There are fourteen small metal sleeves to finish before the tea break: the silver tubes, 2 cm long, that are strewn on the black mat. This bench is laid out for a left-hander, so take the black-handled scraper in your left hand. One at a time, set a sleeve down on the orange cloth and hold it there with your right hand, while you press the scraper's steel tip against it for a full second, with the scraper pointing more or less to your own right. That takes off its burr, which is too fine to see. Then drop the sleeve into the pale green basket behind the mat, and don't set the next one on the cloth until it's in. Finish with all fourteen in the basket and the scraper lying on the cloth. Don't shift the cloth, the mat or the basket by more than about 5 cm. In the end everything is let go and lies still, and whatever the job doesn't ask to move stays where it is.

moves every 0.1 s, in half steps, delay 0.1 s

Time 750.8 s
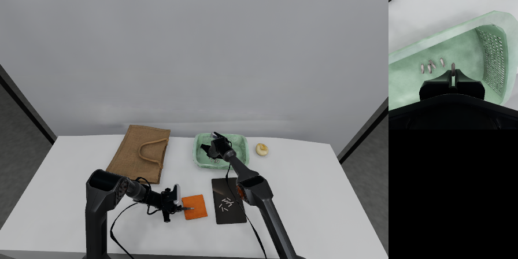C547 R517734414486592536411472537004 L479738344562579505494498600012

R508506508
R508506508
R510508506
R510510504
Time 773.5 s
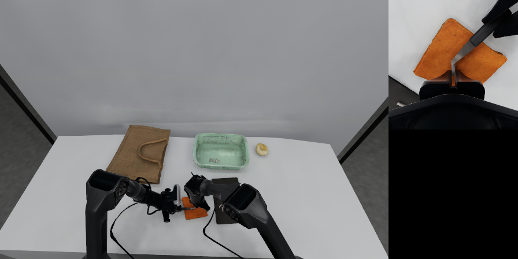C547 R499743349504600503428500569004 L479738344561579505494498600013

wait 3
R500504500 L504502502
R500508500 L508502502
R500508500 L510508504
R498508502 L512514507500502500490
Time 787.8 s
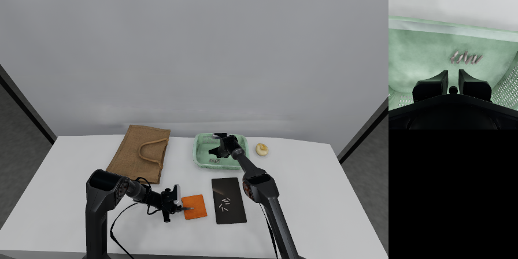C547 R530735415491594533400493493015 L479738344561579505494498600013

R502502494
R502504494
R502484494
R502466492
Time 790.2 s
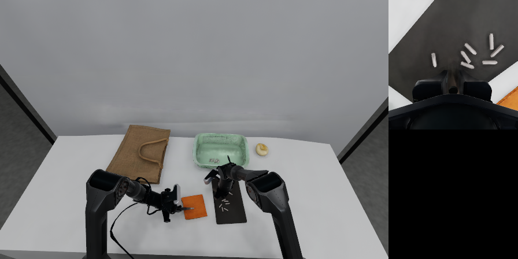C547 R531745362502600500436501423015 L479738344561579505494498600013

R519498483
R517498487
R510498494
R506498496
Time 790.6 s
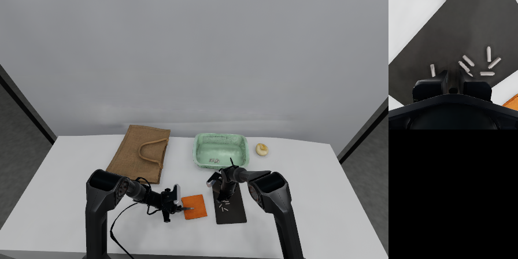C547 R534745360501600500436501423015 L479738344561579505494498600013

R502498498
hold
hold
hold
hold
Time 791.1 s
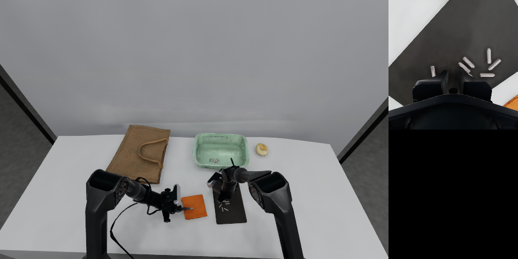C547 R535745359501600500436501423015 L479738344561579505494498600013

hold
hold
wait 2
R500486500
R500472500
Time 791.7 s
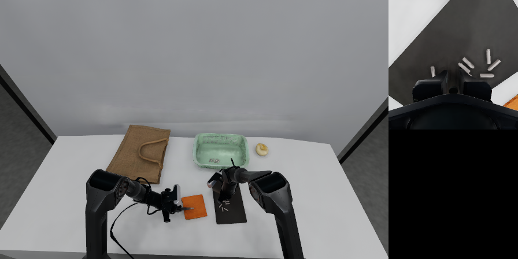C547 R535745359501600500436501423015 L479738344561579505494498600013

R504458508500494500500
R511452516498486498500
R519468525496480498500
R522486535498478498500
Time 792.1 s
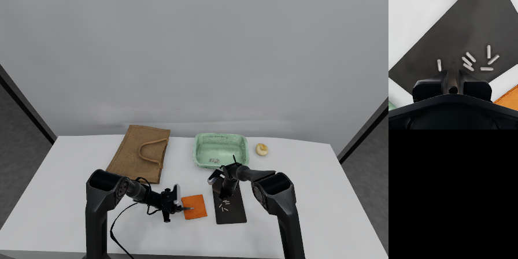C547 R535739362500600502439502421015 L479738344561579505494498600013

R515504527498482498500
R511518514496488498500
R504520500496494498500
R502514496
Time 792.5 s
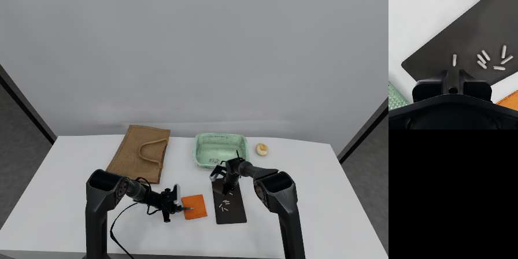C547 R538738366500600503446503416015 L479738344561579505494498600013

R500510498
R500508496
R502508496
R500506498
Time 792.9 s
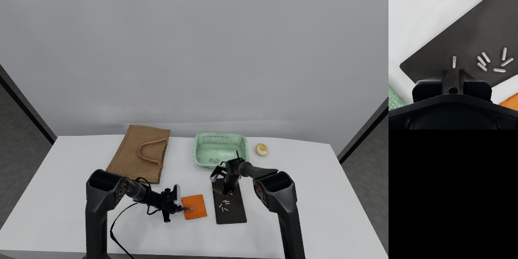C547 R538739366500600502447502415015 L479738344561579505494498600013

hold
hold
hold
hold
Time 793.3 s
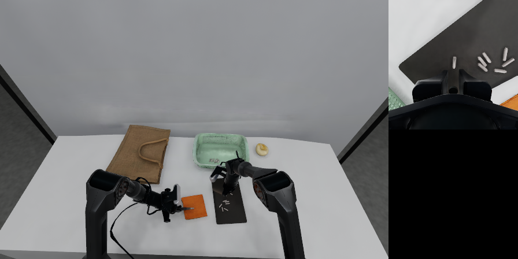C547 R538739366500600502447502415015 L479738344561579505494498600013

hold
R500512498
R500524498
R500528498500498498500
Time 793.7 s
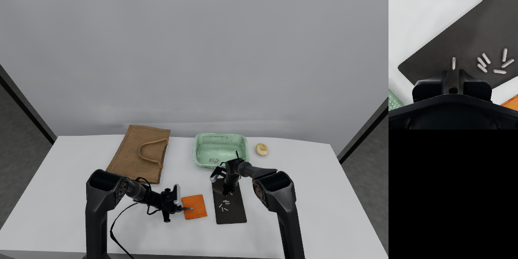C547 R538740366501600501447501415015 L479738344561579505494498600013

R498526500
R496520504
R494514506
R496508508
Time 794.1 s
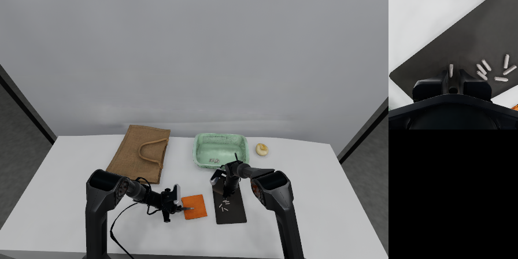C547 R539744364502600498447500415015 L479738344561579505494498600013

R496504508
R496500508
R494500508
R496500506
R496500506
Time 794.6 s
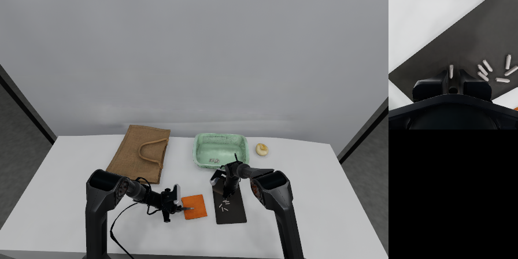C547 R538745365502600499447500415015 L479738344561579505494498600013

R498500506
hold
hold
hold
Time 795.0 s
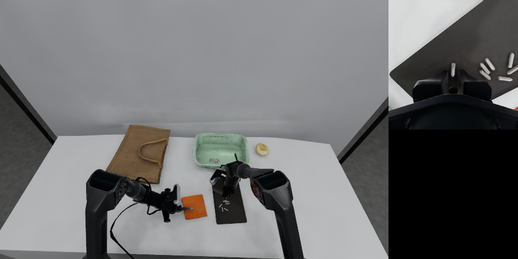C547 R538745365501600500447501415015 L479738344561579505494498600013

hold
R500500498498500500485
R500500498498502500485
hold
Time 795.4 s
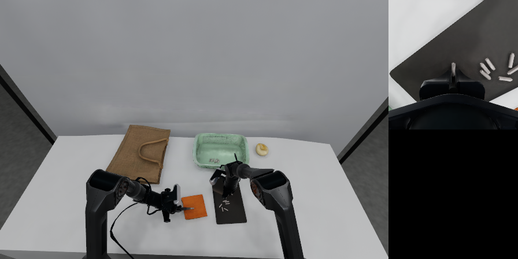C547 R538745366501600501447501415004 L479738344561579505494498600013

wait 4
R498486498
R496472498500504500498
R473462487500534500498
R447456478502564502498
R429464469504598502498
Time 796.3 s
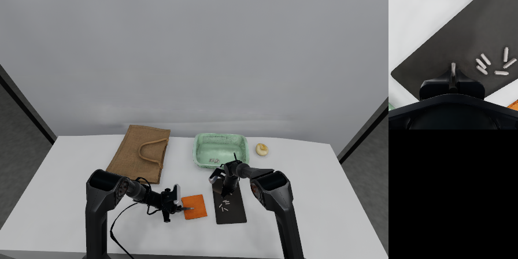C547 R536742365501600500438501421004 L479738344561579505494498600013

R422474464504618502498
R428486461502630502498
R432490461502632502498
R432492463502634502498
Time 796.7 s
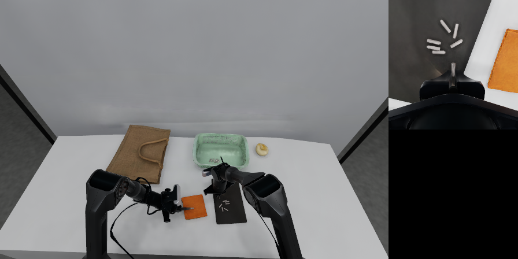C547 R522739359502600501403502475004 L479738344561579505494498600013

R428492465504634502498
R420498464504628502498
R416506460504622502498
R432518465502580500498
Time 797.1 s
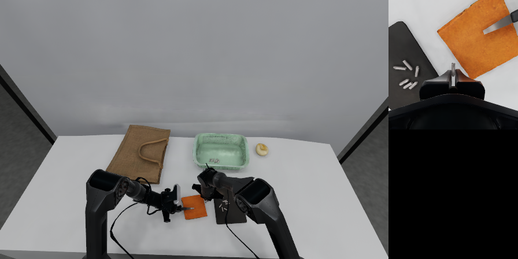C547 R509738354502600503412500548004 L479738344561579505494498600013

R449524474500542498498
R469524483500512498498
R484520491
R494512496
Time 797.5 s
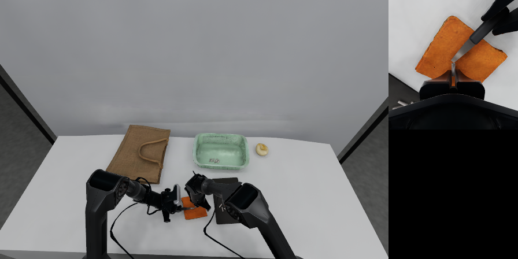C547 R499742349502600502428500569004 L479738344561579505494498600013

R498504500
hold
hold
hold
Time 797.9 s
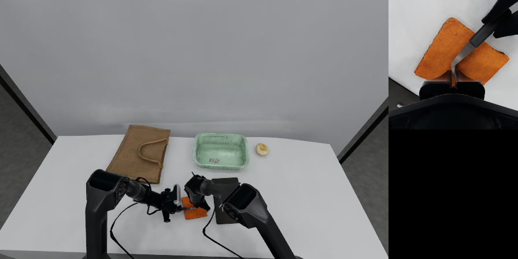C547 R499743349503600502428500570004 L479738344561579505494498600013

R502504502 L502502502
R500508502 L504504504
R500510500 L508510506
R500510500 L508518510500502500490
R500506500 L508520510
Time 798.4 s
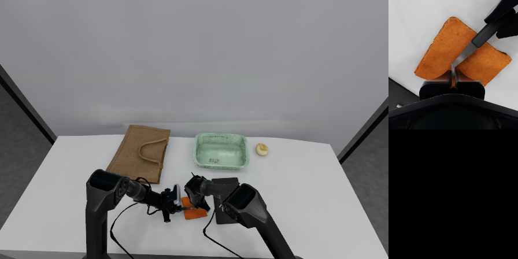C547 R499744349504600502428501570004 L479739344561579505493499600013

R500502502 L508518508
R498502502 L508512506
L508508506
L508504506
